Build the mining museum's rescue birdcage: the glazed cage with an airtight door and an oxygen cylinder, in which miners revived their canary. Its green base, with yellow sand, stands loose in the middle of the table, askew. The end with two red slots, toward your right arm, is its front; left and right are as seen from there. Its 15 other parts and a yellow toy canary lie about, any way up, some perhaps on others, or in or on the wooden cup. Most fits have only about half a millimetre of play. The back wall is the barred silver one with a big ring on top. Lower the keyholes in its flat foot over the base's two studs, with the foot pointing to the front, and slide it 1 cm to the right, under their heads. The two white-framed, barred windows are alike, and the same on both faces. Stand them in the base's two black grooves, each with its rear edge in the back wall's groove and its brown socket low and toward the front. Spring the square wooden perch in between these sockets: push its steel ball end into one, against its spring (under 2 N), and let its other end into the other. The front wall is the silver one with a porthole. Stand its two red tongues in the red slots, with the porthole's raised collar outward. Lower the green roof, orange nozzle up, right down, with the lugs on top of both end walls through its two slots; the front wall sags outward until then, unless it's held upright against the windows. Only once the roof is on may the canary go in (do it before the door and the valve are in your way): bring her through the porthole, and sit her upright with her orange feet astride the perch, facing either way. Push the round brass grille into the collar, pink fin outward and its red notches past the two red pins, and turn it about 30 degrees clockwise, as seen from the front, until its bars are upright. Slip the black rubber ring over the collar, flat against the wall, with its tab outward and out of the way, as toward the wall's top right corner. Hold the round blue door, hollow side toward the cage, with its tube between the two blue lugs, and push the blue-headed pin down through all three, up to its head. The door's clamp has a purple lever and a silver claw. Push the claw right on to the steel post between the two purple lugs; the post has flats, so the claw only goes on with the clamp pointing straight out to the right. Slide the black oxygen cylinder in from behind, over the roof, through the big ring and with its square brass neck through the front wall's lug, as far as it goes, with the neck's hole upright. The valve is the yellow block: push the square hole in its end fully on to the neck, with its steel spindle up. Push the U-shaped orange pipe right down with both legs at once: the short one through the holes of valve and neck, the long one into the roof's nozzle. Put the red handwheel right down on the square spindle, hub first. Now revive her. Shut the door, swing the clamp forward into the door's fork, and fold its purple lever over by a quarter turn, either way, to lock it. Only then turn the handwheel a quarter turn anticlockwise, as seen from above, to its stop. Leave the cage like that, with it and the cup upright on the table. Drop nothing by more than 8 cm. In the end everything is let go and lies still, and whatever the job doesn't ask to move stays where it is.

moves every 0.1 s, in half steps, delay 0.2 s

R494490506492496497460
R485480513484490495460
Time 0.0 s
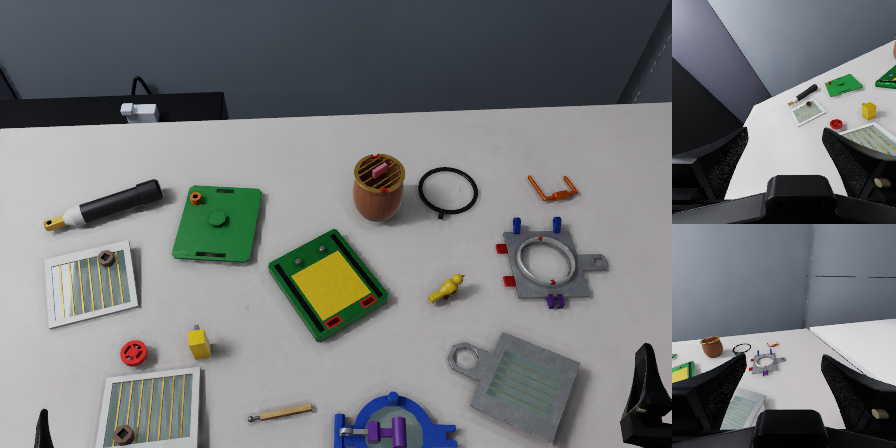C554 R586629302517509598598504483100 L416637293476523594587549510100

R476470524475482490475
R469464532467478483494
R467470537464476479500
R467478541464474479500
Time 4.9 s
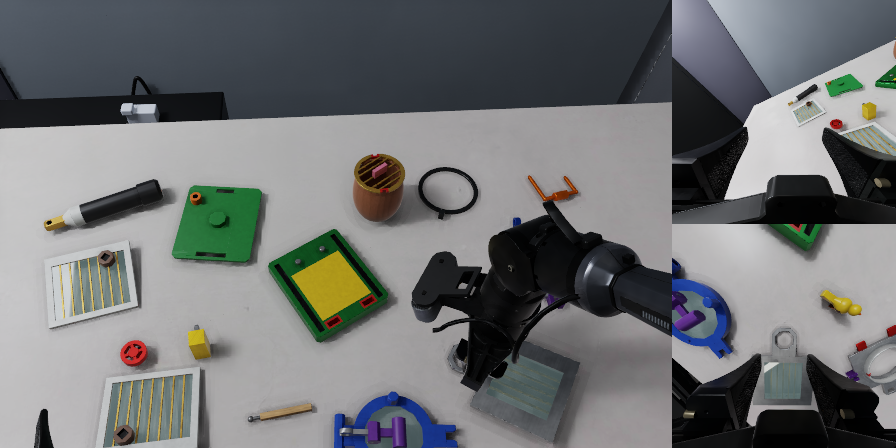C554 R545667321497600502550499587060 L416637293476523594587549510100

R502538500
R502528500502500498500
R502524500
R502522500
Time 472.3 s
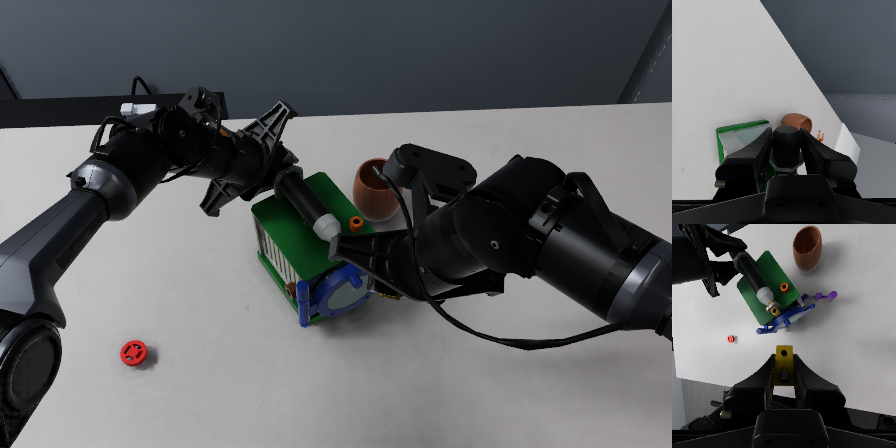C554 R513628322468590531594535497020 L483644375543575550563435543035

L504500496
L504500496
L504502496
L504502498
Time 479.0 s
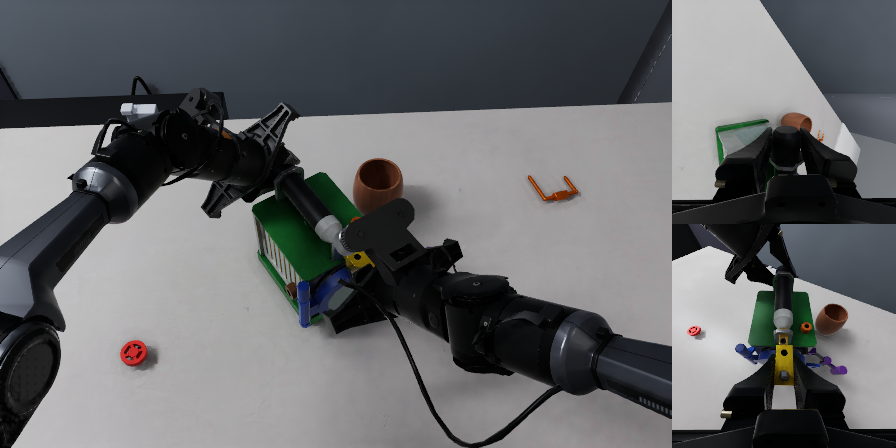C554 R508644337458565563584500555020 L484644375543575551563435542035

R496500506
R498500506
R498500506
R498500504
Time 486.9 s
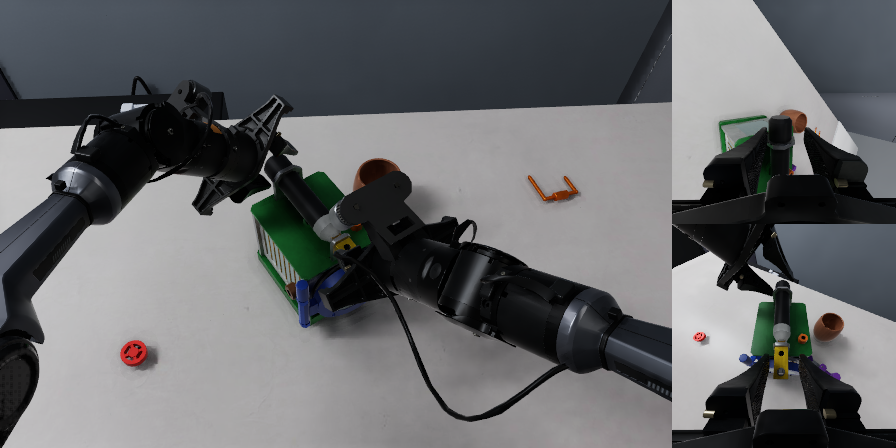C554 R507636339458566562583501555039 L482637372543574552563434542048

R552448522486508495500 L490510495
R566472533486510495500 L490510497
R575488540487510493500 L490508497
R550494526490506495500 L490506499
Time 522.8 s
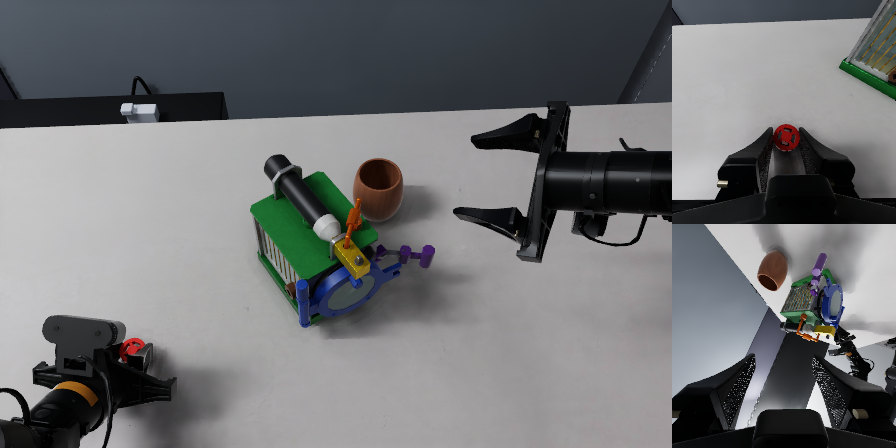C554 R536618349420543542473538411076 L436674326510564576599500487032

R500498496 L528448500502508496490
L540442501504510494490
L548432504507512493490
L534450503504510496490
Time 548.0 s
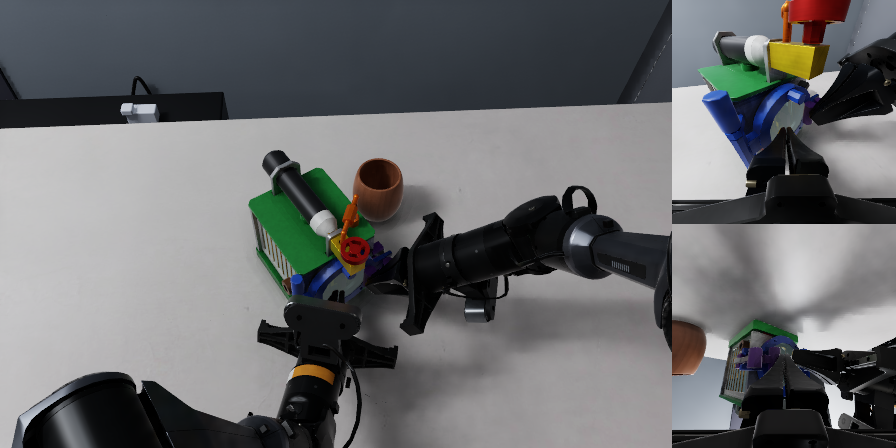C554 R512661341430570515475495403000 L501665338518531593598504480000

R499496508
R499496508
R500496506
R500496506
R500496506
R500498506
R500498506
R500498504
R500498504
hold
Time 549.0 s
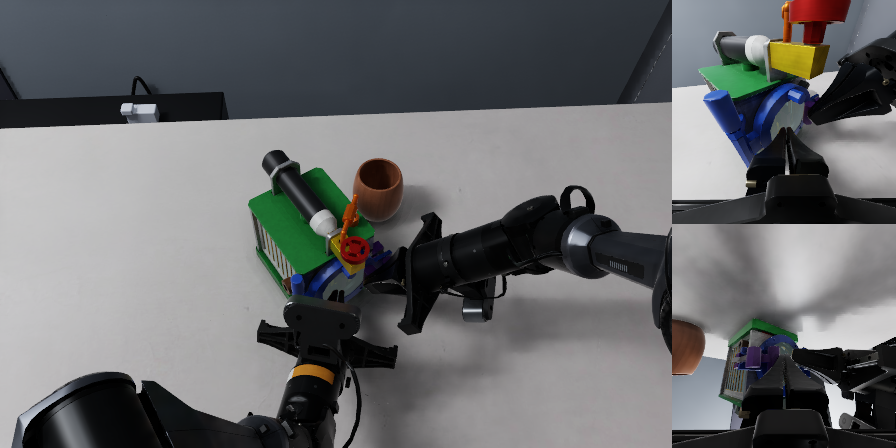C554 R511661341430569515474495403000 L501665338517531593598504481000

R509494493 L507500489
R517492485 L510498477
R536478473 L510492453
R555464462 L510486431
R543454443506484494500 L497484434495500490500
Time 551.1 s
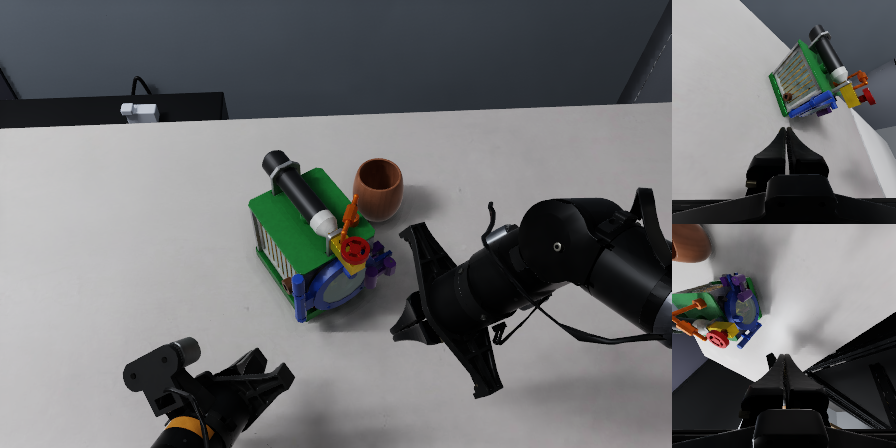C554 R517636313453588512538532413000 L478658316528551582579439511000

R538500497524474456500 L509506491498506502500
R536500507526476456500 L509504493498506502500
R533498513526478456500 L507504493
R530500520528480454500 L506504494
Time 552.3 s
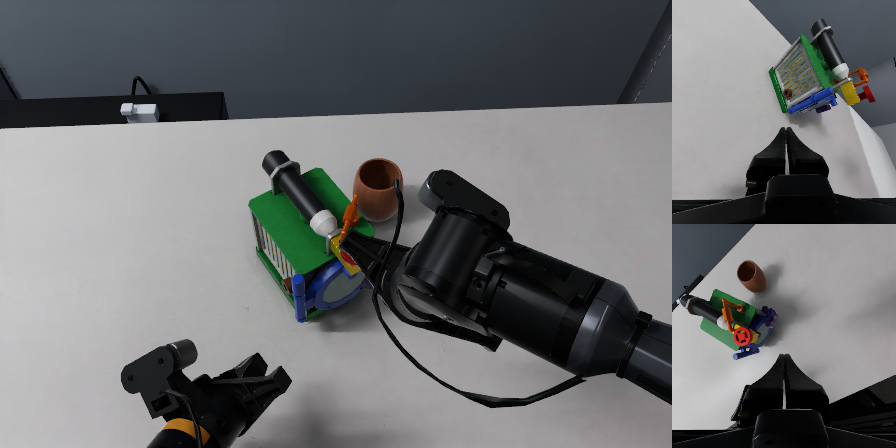C554 R518632322499589546583526452000 L478659314531552580577437511000

R481500541534486457500
R494498530525490466500
R494498524522492470500
R494498522520492472500
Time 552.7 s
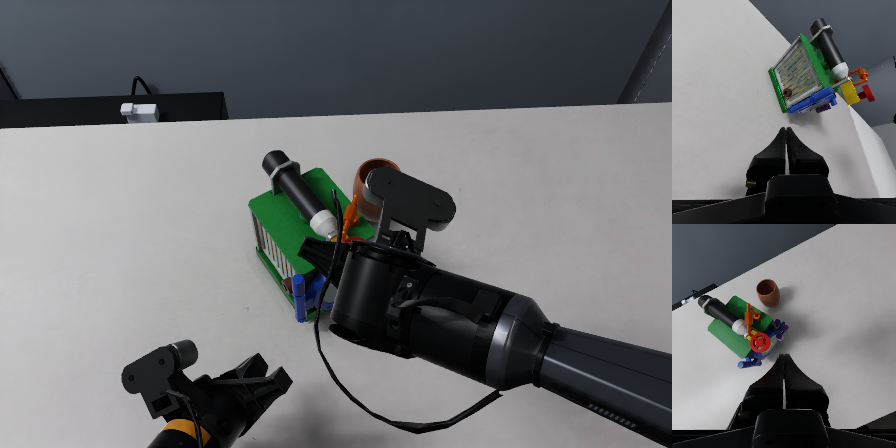C554 R512632328509580560591517463000 L478659314531552579577437511000

R492500519520492474500
R495500518520494476500
R501498514516496479500
R505496512514498481500
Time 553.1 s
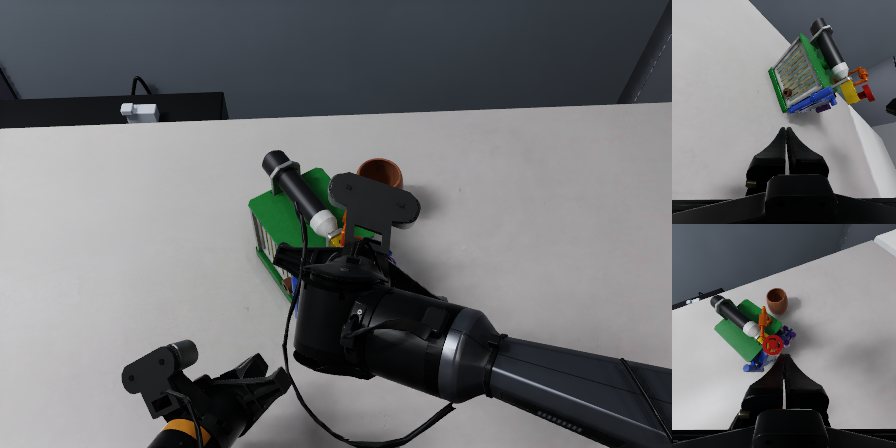C554 R508632330512573567595512470000 L478659314531552579577438511000

R505498510514496481500
R503498510514496481500
R501498510514496481500
R503498510514496481500
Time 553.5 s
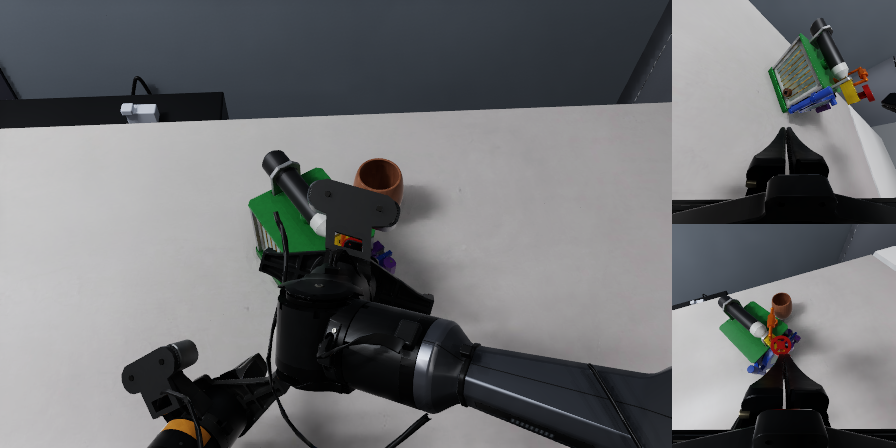C554 R505632331513569571596509473000 L478659314531552579577438511000

R507496509511498483500
R513496507509500487500
R515496507507502489500
R517496507507502489500
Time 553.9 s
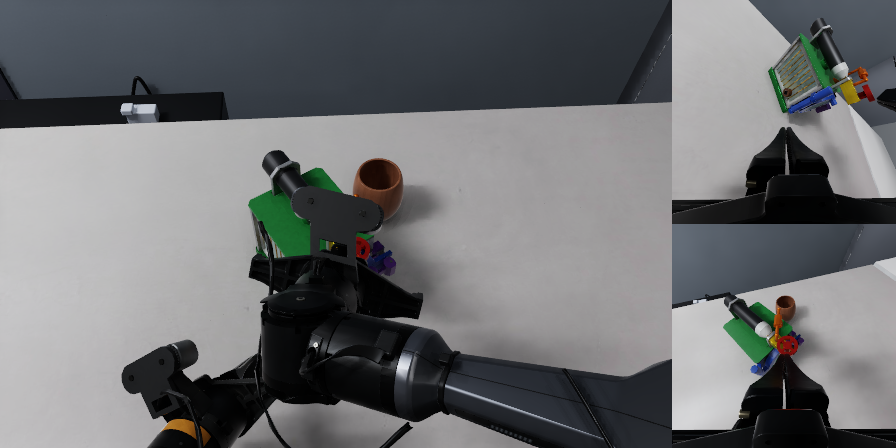C554 R503633332514567573597507476000 L478659314531552579577438511000

R518496505507502489500
R518496505507502489500
R516498503505500490500
R512502501503500492500
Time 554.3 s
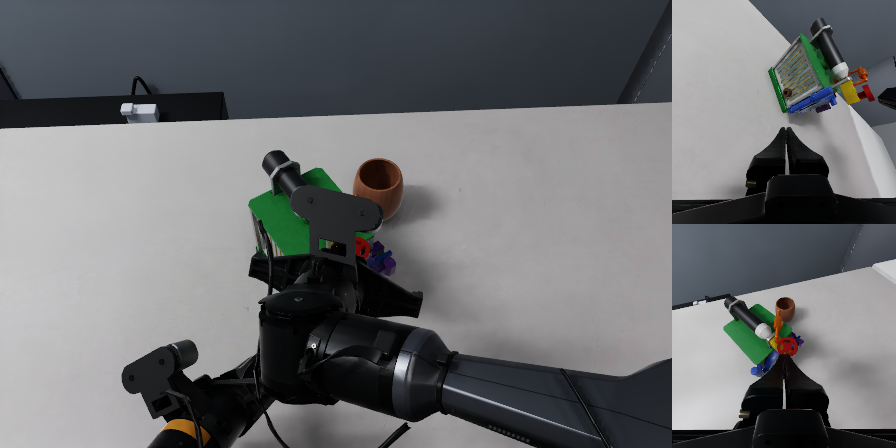C554 R504632332515565574597506475000 L478659314531552579577438511000

R506502500
hold
hold
hold
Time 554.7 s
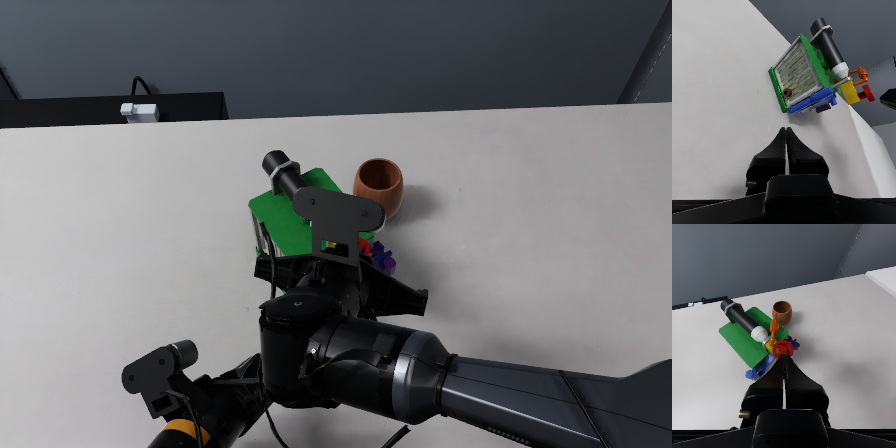C554 R505632333517563576597503475000 L478659314531552579577438511000

hold
R500502500500500500540
R500502500500500500540
R500500500500500500539
R500500500500500500519
R500500500500500500506
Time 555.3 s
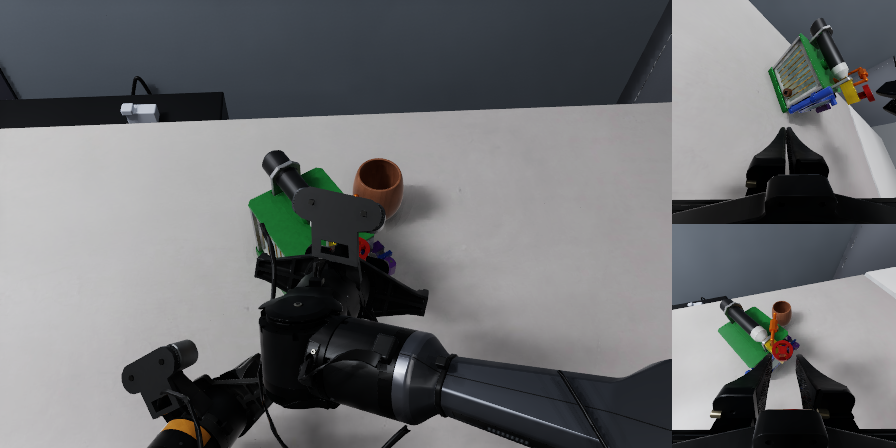C554 R505632333518563576597503475038 L478659314531552579577438511000

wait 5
R501510508
R501518514502502500500
R503522518
R502520520
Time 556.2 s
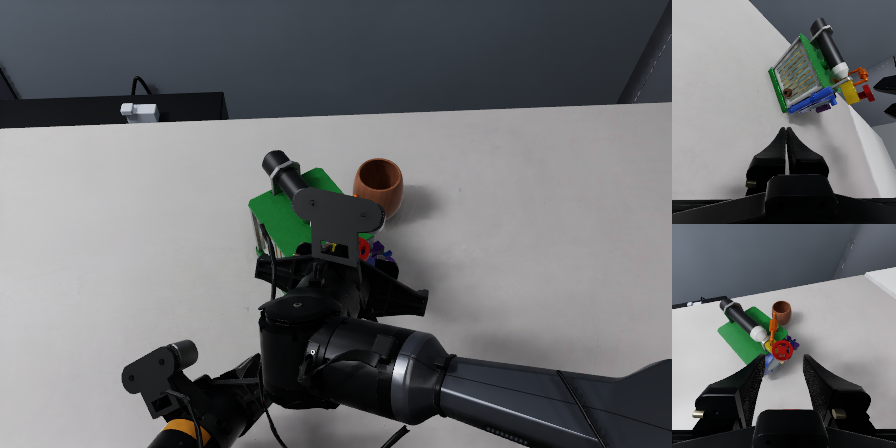C554 R506633333518563576597502475050 L478659314531552579577438511000

R500516520
R500514520
R501512518
R501512518
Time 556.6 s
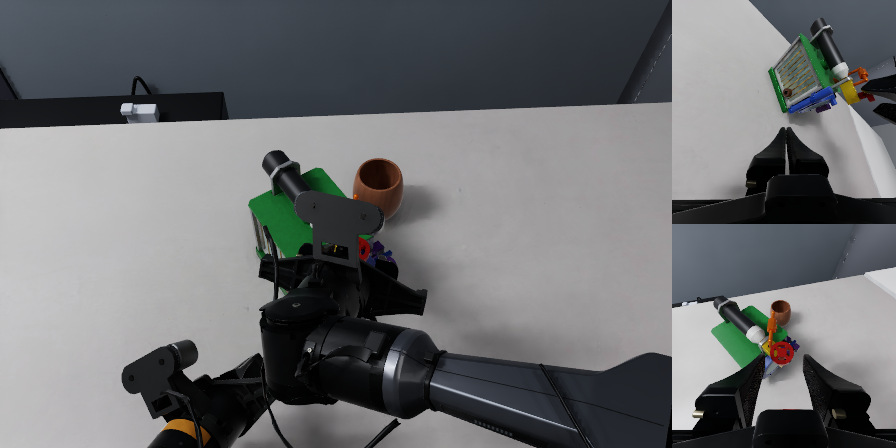C554 R506636335519562576597502474050 L478659314531552579577438511000

R501510516
R501508512
R501504508
R500502506
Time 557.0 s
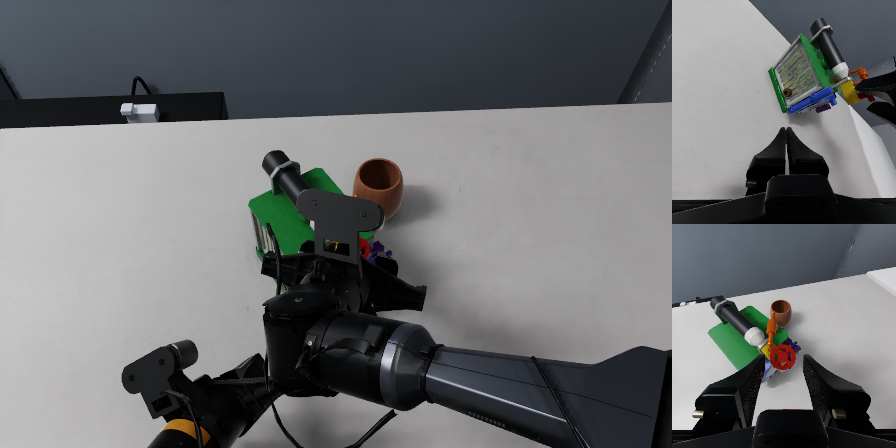C554 R506638337519562576597502474050 L478659314531552579577438511000

R500502506
R500500506
R500500506
R500500506
hold
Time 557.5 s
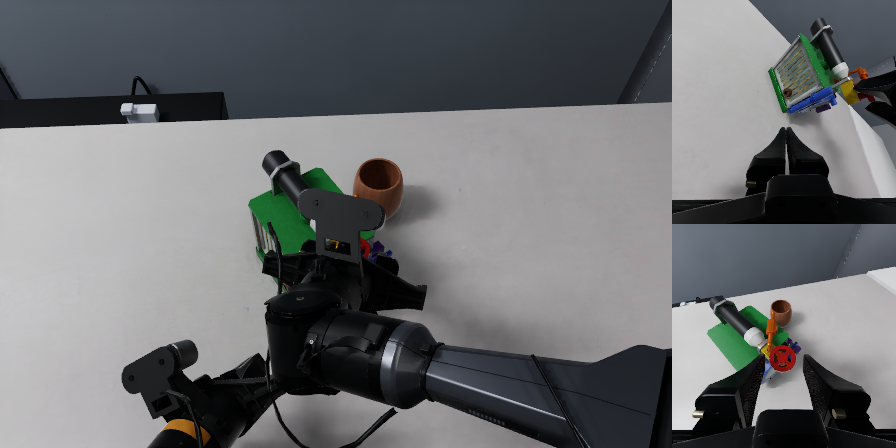C554 R506638338519562576597502474050 L478659314531552579577438511000

hold
hold
hold
R498500500502502500479
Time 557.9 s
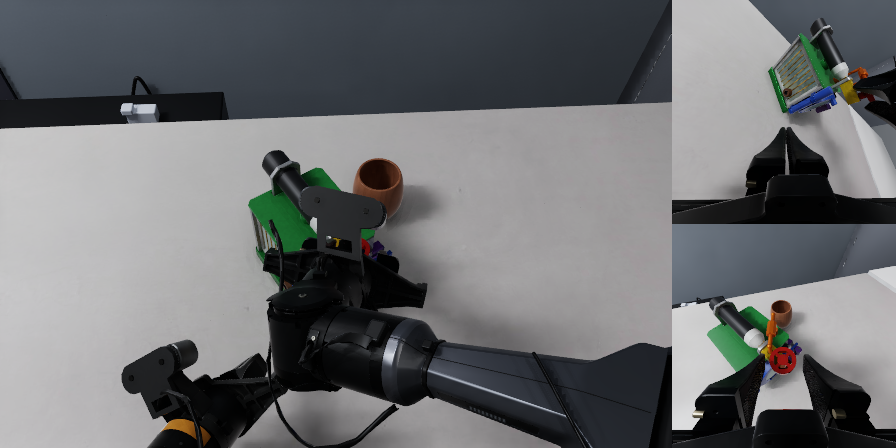C554 R506638338518563576597503474050 L478659314531552579577438511000

R500500500500502500479
R500500500500502500490
hold
hold
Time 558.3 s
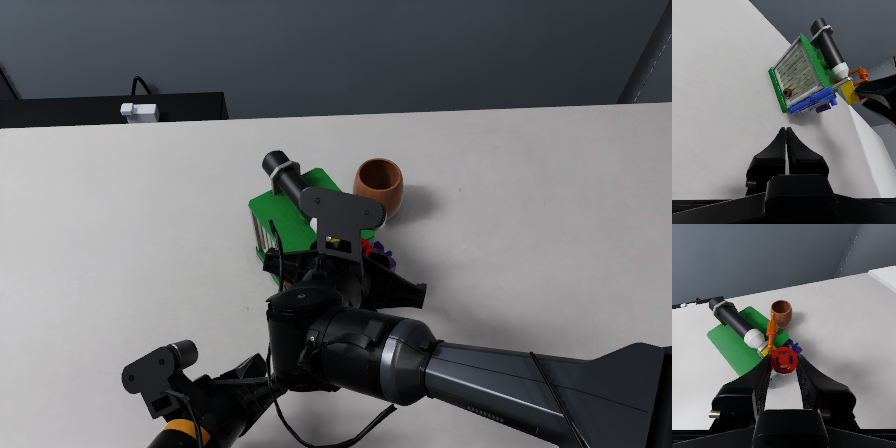C554 R506638338519562576597503474033 L478659314531552579577438511000

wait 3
R500500498500492500500
R498500498502486500500
R498500498502474500500
R498500498502466500500
R498500500500460498500
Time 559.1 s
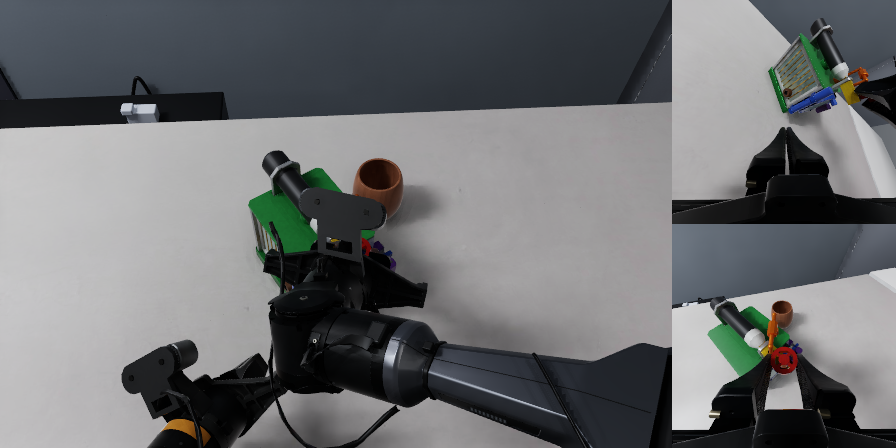C554 R506638338516562577597503477033 L478659314531552579577438511000

R498500500500458498500
R498500498500458498500
R496500498502458498500
R496500498502458496500
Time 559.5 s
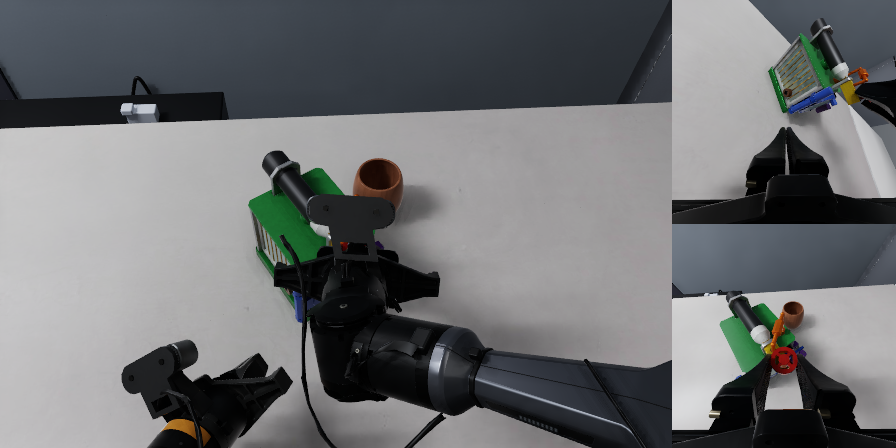C554 R506638339501562579600503496033 L478659314531552579577438511000

R496500498502458496500
R498500498500456498500
R498500496500456498500
R498500496502456498500
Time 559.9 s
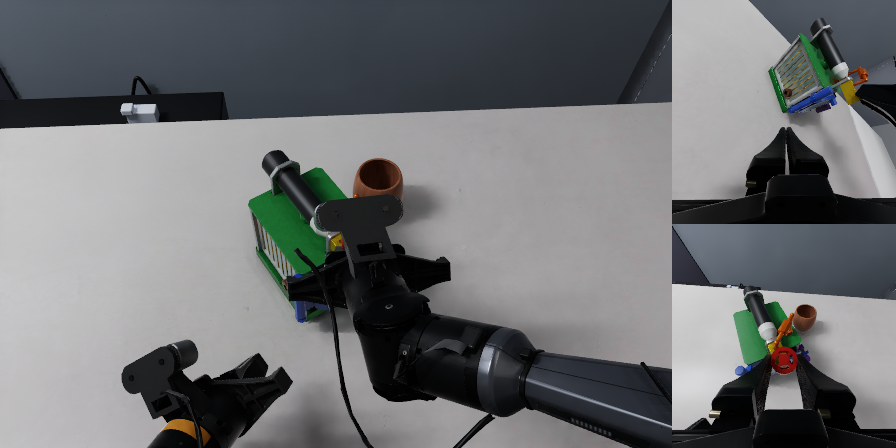C554 R506638339485561578598502517033 L478659314531552579577438511000

R498500496502458496500
R496500496502458496500
R496500496502456496500
R498500496502460498500
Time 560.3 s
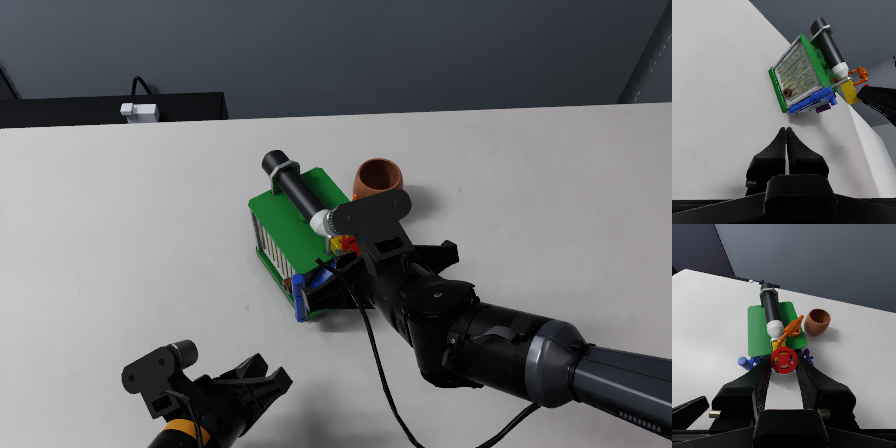C554 R506638339469561573592502538033 L478659314531552579577438511000

R498500496502464498500
R500498496502474500500
R500498496502480500500
R500498496500486500500
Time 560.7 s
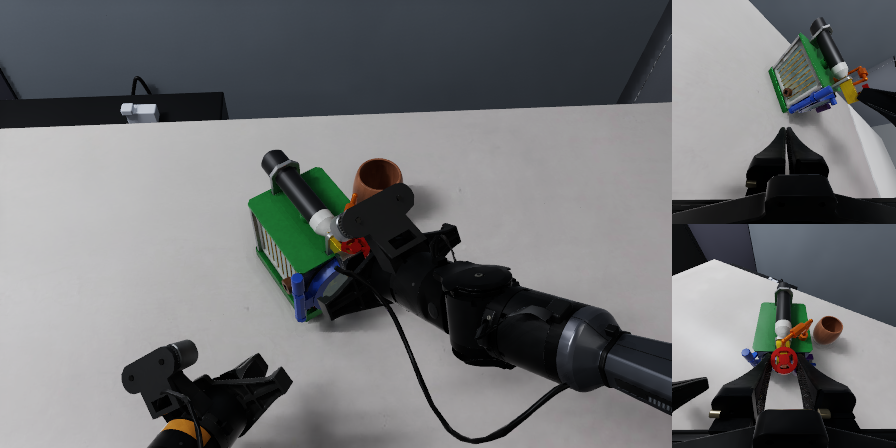C554 R506638339457561566583499555033 L478659314531552579577438511000

R500498498500488500500
R502498498500488500500
R502500496502492502500
R502500496502494502500
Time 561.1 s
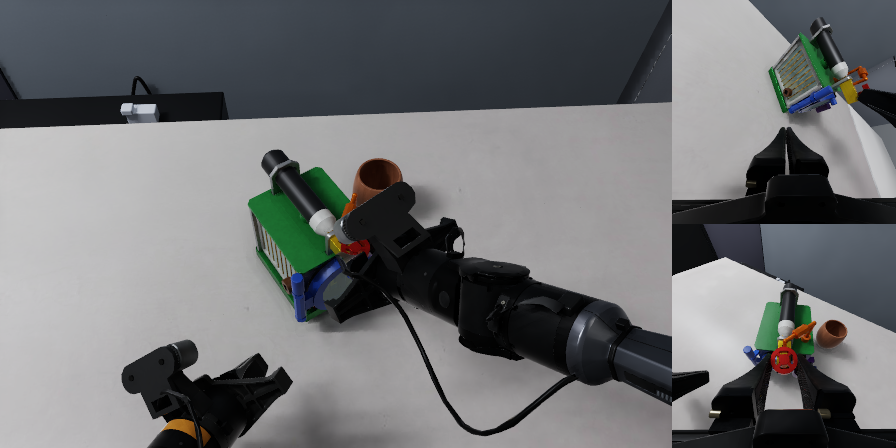C554 R506638339451561563578498562033 L478659314531552579577438511000

hold
hold
hold
hold
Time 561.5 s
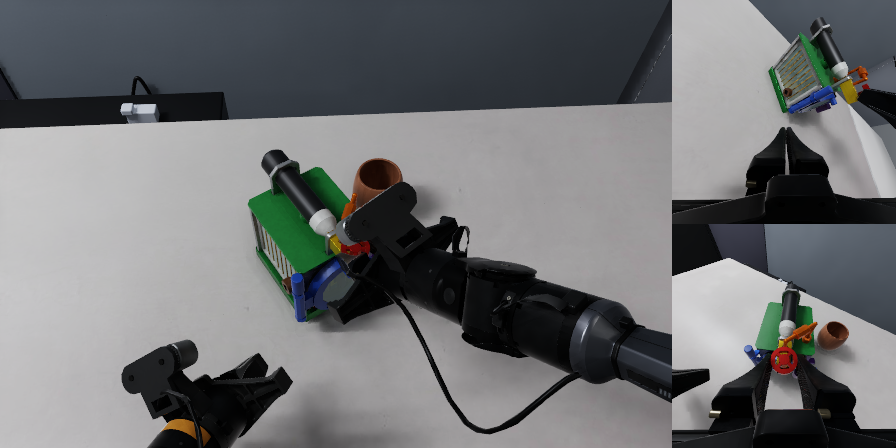C554 R506638339450560562577498564033 L478659314531552579577438511000

hold
hold
hold
hold
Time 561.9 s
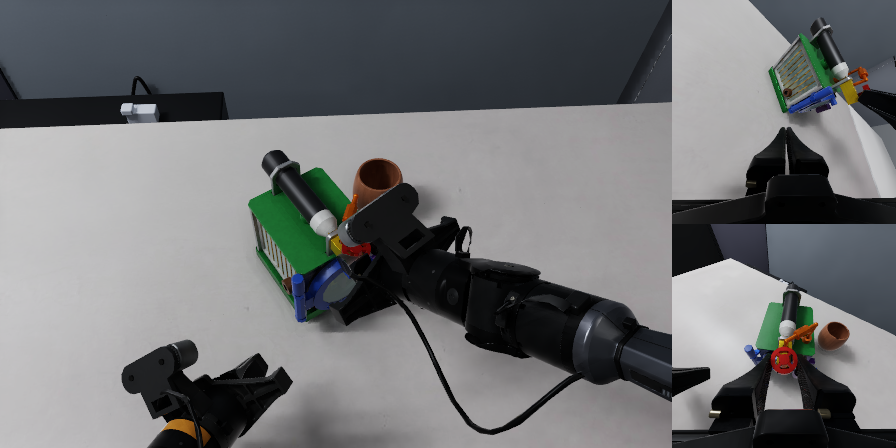C554 R506638339449560562576498565033 L478659314531552579577438511000

R500498500498502500500
R500498500496502500500
R500500498496506500500
hold
R500498500494500498500
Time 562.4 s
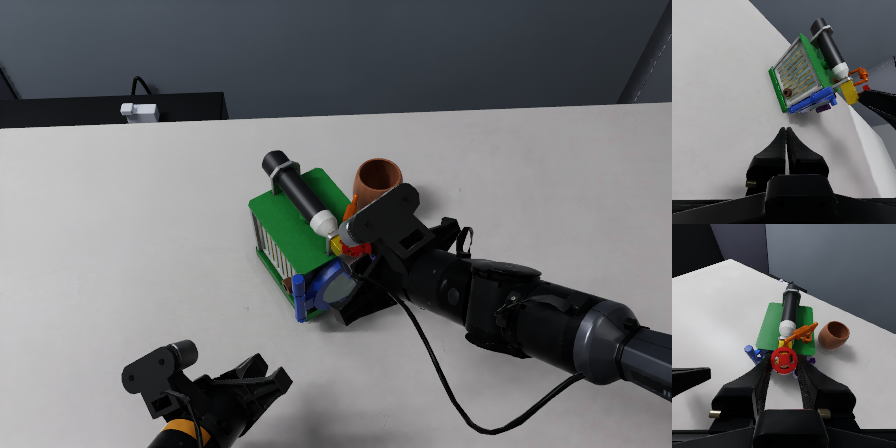C554 R506638339449560562577499564033 L478659314531552579577438511000

R498496500490498497500
R500498500488498495500
R500498500487496493500
R498498500486490495500
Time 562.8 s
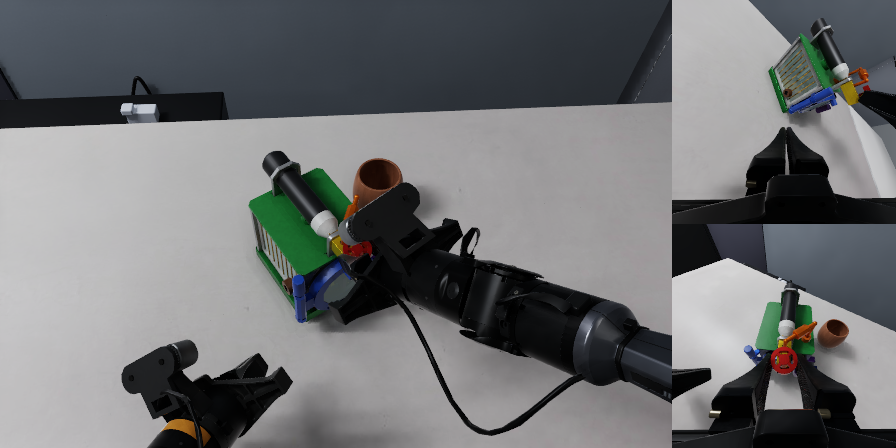C554 R507638338451561562578500563033 L478659314531552579577438511000

R498500500490484495500
R496500502496478498500
R496502502498472498500
R496502500500468498500
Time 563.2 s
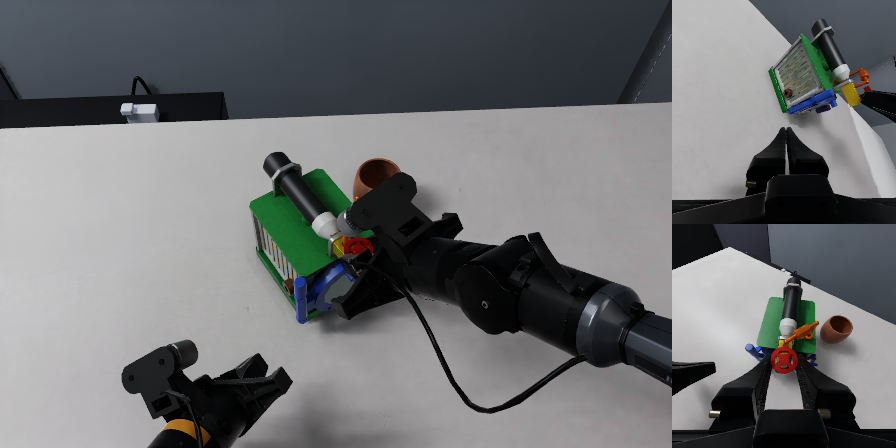C554 R507638338450566556576501565033 L478659314531552579577438511000

R496502500500468498500
R496502500502466500500
R496502500502466502500
R496500502504466502500
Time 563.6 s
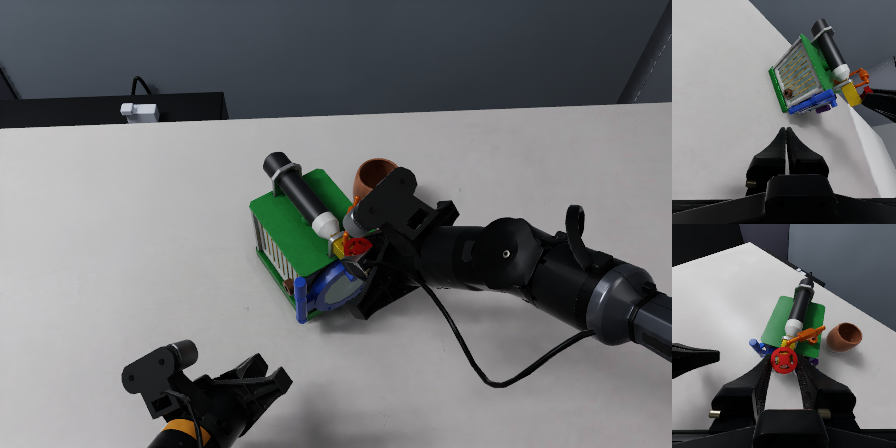C554 R507638338442567546563500578033 L478659314531552579577438511000

R496500502504466502500
R496502502504466502500
R496500502504466504500
R496500502504466504500
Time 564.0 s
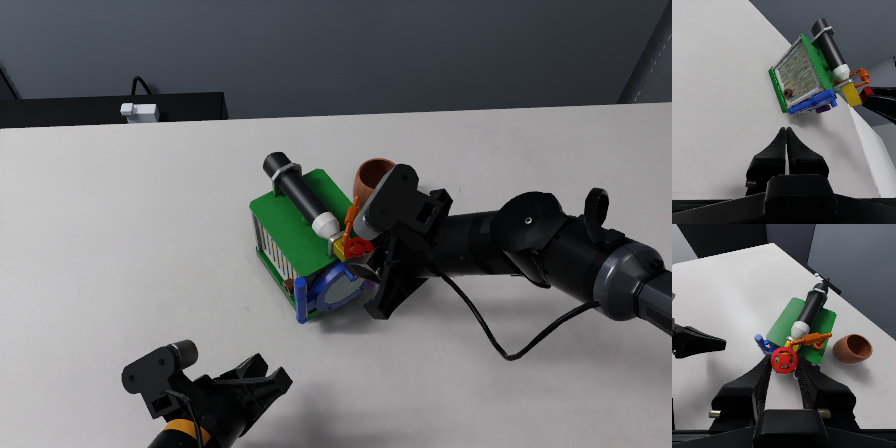C554 R507638338434566535547499588033 L478659314531552579577438511000

R496500502502468504500
R496500502502468504500
R496500502502468504500
R496500502502466504500
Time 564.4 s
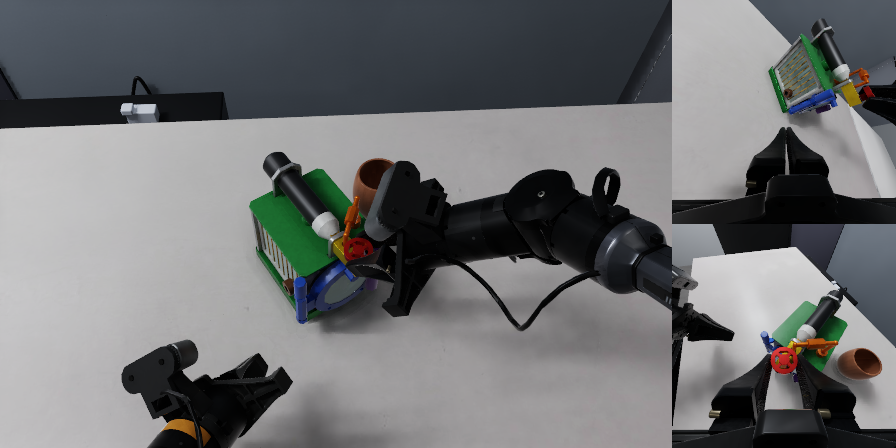C554 R507638338428565524530499595033 L478659314531552579577438511000

R496500500502466502500
R498500498502468502500
R498500498502472500500
R498500498502482500500
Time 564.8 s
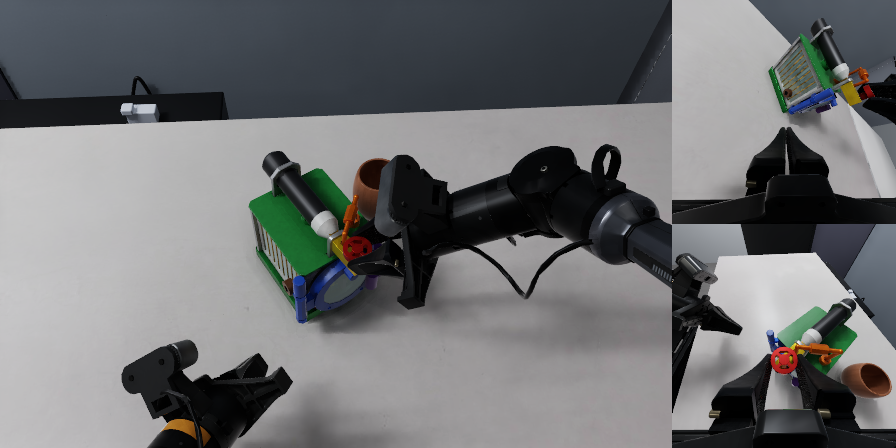C554 R506638338424564511513499599033 L478659314531552579577438511000

R496500498504488500500
R496500498504492500500
R496500500504492502500
R496500500502494502500
